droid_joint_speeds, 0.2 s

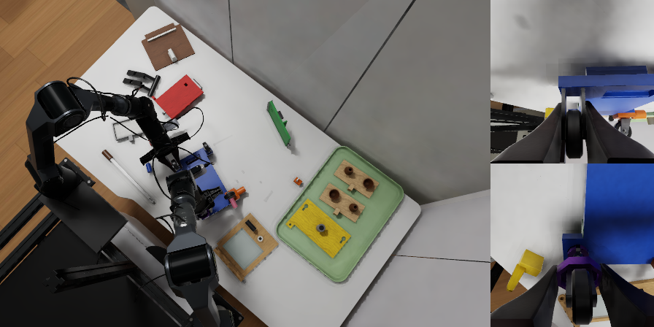R joints 52 118 -70 -8 63 -12, 197 -74 54, -9 -27 -96, 94 -34 0, 40. L joints -14 122 -53 -62 53 -33, 251 87 43, -24 -68 -69, 94 -34 1, 19. Camera 204 -239 1191, 16 14 -98, 64 -77 0

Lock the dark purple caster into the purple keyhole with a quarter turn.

[0.00, 0.05, 0.03, -0.01, -0.09, 0.02, 1.00, 0.00, 0.01, -0.01, 0.00, 0.00, -0.01, 1.00]
